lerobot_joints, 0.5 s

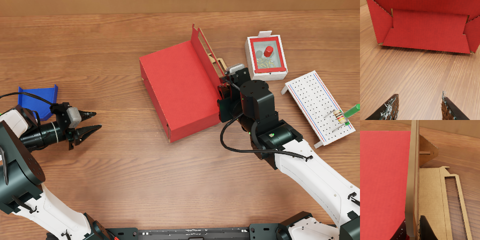R joints 24 79 43 3 0 3, 372 -86 175, 76 34 -55, 37 -93 -5, 3. L joints 32 116 63 -58 68 112, 321 270 96, 39 -85 -35, -91 -42 1, 39. Camera 29 36 910, 33 -1 -94, -3 -100 0
{"right_j1.pos": 24.1, "right_j2.pos": 79.2, "right_j3.pos": 43.2, "right_j4.pos": 2.7, "right_j5.pos": -0.2, "right_j6.pos": 3.5, "right_grip.pos": 3, "left_j1.pos": 32.4, "left_j2.pos": 115.8, "left_j3.pos": 62.8, "left_j4.pos": -57.9, "left_j5.pos": 68.0, "left_j6.pos": 111.8, "left_grip.pos": 41}

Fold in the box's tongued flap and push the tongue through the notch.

{"right_j1.pos": 31.4, "right_j2.pos": 77.2, "right_j3.pos": 48.7, "right_j4.pos": -3.1, "right_j5.pos": 8.8, "right_j6.pos": 1.5, "right_grip.pos": 0, "left_j1.pos": 32.8, "left_j2.pos": 114.8, "left_j3.pos": 62.2, "left_j4.pos": -57.5, "left_j5.pos": 68.0, "left_j6.pos": 111.3, "left_grip.pos": 42}
